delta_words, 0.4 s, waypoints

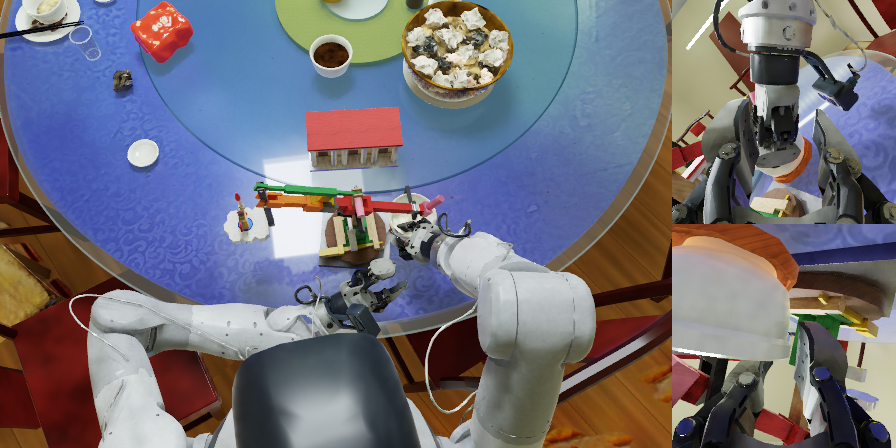R 122 1059 388, -49 70 51, -54 21 -81, 16. L 112 998 276, 87 -26 42, 48 65 -58, 45. Camera 1139, -1 93 36, 100 1 0

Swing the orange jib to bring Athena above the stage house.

R right 11 up 14 near 11 tipaway 0 open 2 L left 21 up 12 away 6 tipaway 1 ccw 1 tipleft 8 close 4
